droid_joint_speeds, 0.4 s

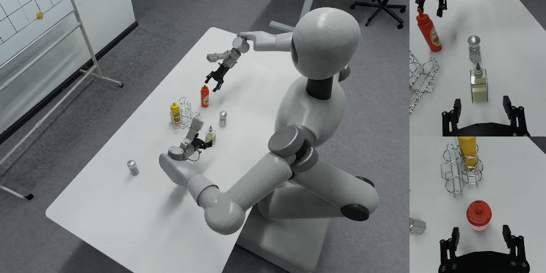R joints 52 57 -65 -76 41 21 46, 523 -219 131, 33 62 -71, 88 -47 0, 70. L joints -44 51 67 -80 -38 -5 -61, 390 105 122, -3 -86 -50, -100 4 0, 69. Camera 3 788 1232, 28 -51 -81, -87 -49 0

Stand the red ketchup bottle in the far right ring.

[-0.01, -0.26, -0.06, 0.23, -0.07, -0.07, -0.07, 0.57, 0.00, 0.00, 0.00, 0.00, 0.00, 0.00, 0.00, 0.00]
